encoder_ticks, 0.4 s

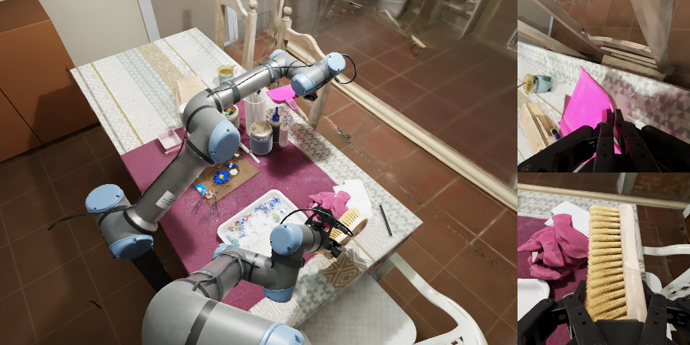R joints -54 -94 -138 -2 65 21, 540 -212 140, 68 -3 -73, 7 -99 10, 68. L joints -87 -149 -29 -87 125 -11, 873 369 186, 4 58 -82, 27 -79 -55, 6. Camera 79 -459 1082, 35 50 -79, 82 -58 0
1434,981,473,2031,2785,2287,68,1059,348,1723,1055,3473,1919,6

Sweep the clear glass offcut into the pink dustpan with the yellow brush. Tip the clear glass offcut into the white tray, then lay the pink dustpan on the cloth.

1451,992,446,2075,2774,2242,28,1056,372,1718,1055,3474,1917,0
